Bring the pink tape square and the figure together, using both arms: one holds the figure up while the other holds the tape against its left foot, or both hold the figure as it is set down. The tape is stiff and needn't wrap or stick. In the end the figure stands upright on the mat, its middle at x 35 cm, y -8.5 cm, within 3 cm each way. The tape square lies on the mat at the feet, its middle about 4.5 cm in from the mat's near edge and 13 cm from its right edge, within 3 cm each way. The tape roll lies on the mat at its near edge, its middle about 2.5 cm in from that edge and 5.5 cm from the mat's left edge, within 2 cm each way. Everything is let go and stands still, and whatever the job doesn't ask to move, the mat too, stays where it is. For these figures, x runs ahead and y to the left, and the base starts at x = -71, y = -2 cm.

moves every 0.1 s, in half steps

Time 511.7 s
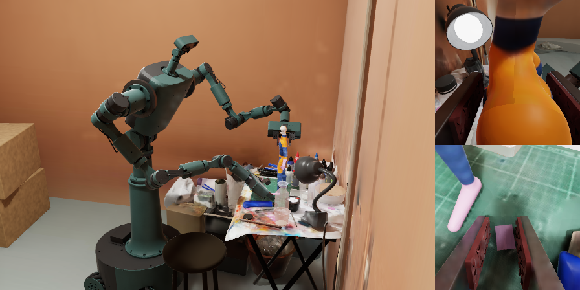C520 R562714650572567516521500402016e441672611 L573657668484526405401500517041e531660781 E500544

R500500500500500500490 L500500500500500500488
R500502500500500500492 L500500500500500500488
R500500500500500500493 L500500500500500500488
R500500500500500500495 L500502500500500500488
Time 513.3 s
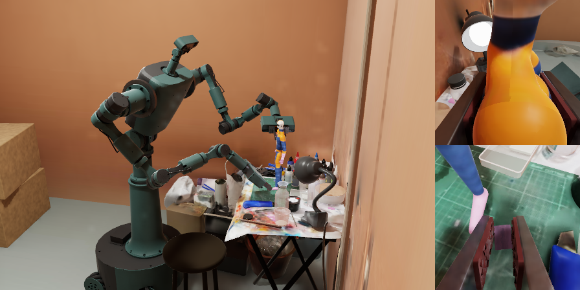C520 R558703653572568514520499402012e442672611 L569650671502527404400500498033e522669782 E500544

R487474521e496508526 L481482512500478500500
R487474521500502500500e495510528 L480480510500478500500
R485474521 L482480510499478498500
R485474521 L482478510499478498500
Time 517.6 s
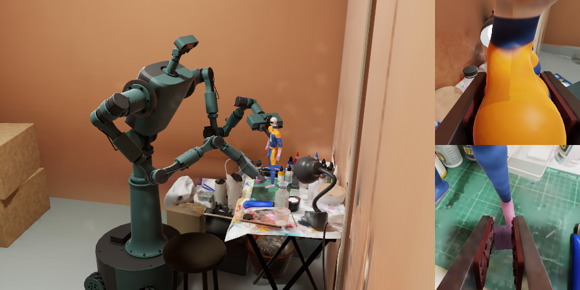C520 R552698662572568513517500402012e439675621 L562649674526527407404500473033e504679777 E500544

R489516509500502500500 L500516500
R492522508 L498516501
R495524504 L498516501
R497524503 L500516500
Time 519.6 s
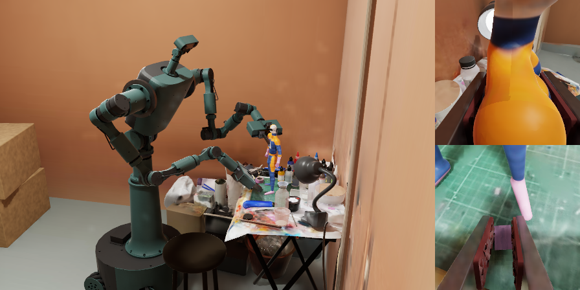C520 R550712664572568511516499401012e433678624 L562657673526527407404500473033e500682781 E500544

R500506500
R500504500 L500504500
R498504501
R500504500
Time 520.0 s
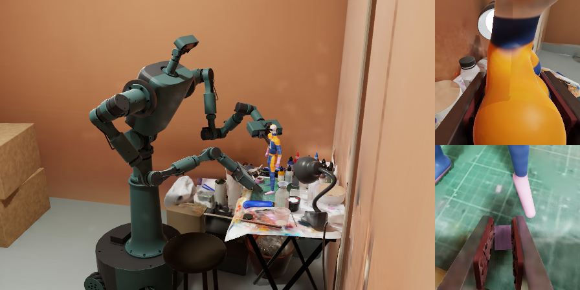C520 R550712665572568511516499401012e433678624 L562657673526527407404500473033e500682781 E500544

R501504502 L500504500
R501504502 L500504500
R500504500 L500504500
R500504500 L500504500
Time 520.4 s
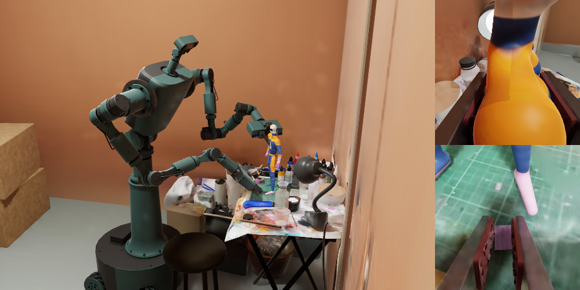C520 R550713665572568511516499401012e433679624 L562657673526526407404500473033e500682781 E500544

R500504500 L500506500
R500504500 L501506502
L499504503
hold
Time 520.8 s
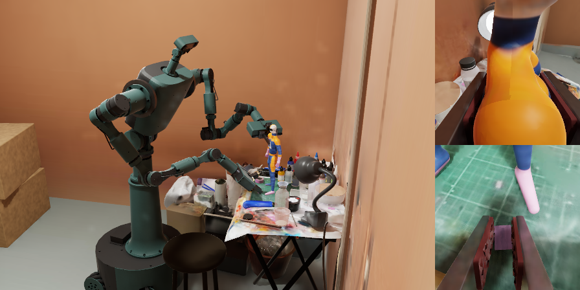C520 R550714665572568511516499401012e433679624 L562657673526526407404500473033e500682781 E500544

hold
hold
R500500500500500500514 L500502500500500500514
R500500500502500499507 L500500500500500500507
hold
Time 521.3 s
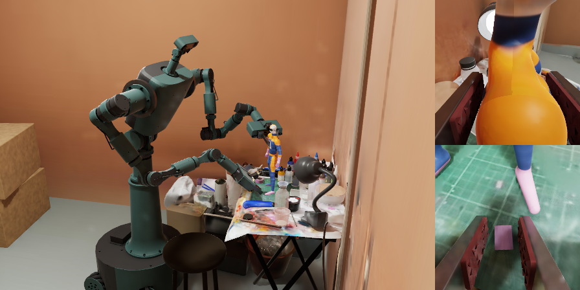C520 R550714665572568511516500401020e432679624 L562657673526526407404500473041e500682781 E500544

hold
hold
hold
hold
R500502500500500500504 L500500500500500500521
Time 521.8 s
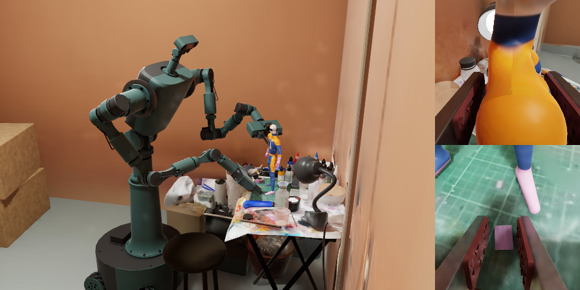C520 R550714665573568511516500401020e432679624 L562657673526526407404500473046e500682781 E500544

L500500500500500500521
L500500500500500500509
hold
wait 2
R498494501 L499496507
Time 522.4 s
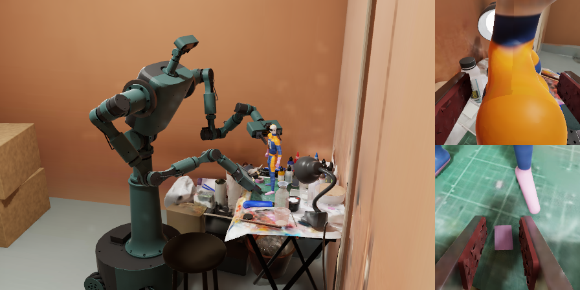C520 R550714665573568511516500401023e432679624 L562657674526526407404500474061e500682781 E500544

R496488502 L497490514
R496480500 L497484523500500500511
R493476499 L495480530500500500511
R485472495 L496476536500500500509
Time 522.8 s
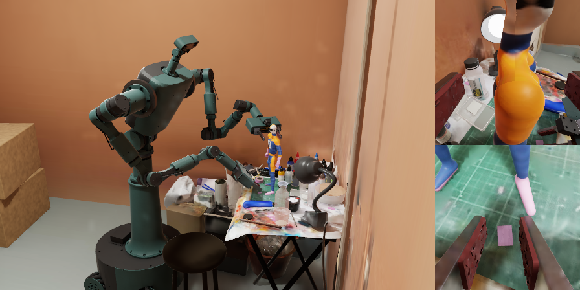C520 R548709665573568511515500401023e432679623 L561653679526526407404501474074e501682784 E500544

R479470491 L495474539500500500506
R467466488500500500505 L492468549500500500505
R457460486500500500505 L491460556
R454460484 L492460558500500500505
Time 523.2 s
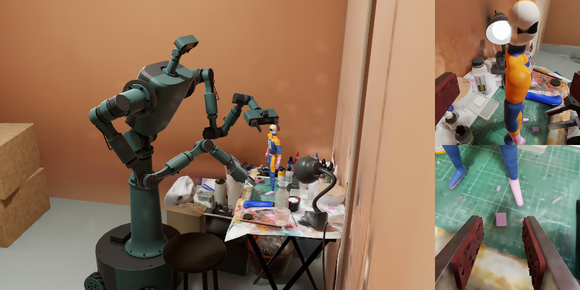C520 R541701662573568511515500401027e428681621 L559646690526526407404500474081e503682788 E500544

R456460484 L492460558
R463468485 L493468546
R471476488e496500476 L497476534
R485488495e502498480 L498488516
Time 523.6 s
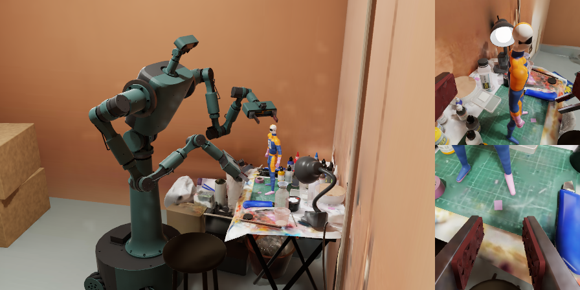C520 R533695659573568511515500401027e425682617 L558640699526526407404500473084e506681792 E500544

L499498503
hold
hold
hold
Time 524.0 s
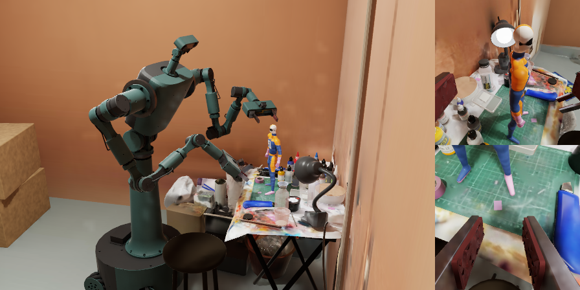C520 R533695659573568511516500401027e425681617 L558639700526526407404500473084e506681792 E500544

hold
hold
hold
hold
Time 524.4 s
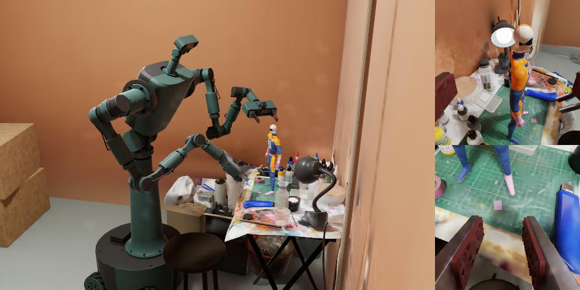C520 R533695659573568511516500401027e425681617 L558639700526526407404500473084e506681792 E500544

hold
hold
hold
hold
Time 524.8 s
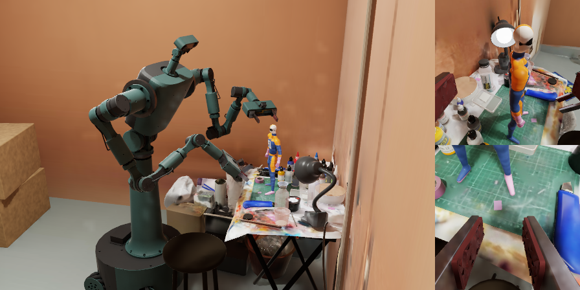C520 R533695659573568511516500401027e425681617 L558639700526526407404500473084e506681792 E500544

done
